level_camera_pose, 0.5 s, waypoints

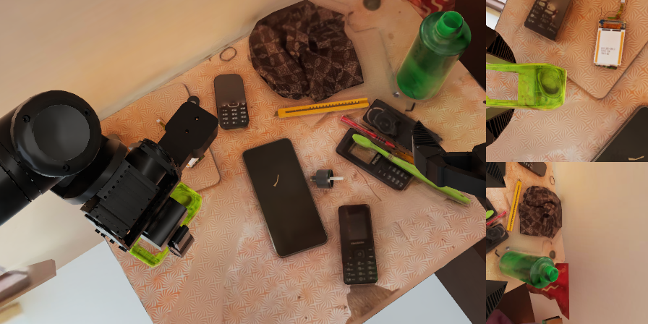R 235 626 272, -26 57 78, 94 -3 34, 94. L -111 804 168, 0 100 1, 83 0 -56, 49. Camera 850, 0 95 32, 100 0 0
R559657318474557578594497534094 L472701292500600501583500444049

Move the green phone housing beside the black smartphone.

L488699285499600500600501510038
